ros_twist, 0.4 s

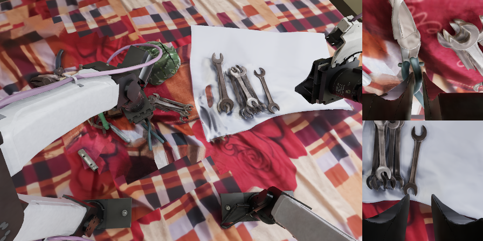R 306 -346 165, 67 17 -72, 29 -96 4, 29. L 271 92 36, 15 2 -99, 45 -89 5, 11. Camera 104 -8 584, 27 -3 -96, -4 -100 2

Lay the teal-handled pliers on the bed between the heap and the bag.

right_twist: {linear: {x: 0.000, y: 0.000, z: 0.000}, angular: {x: 0.00, y: 0.00, z: 0.00}}
right_gripper: {position: 0.030}
left_twist: {linear: {x: 0.027, y: 0.006, z: 0.003}, angular: {x: 0.03, y: -0.01, z: -0.38}}
left_gripper: {position: 0.000}
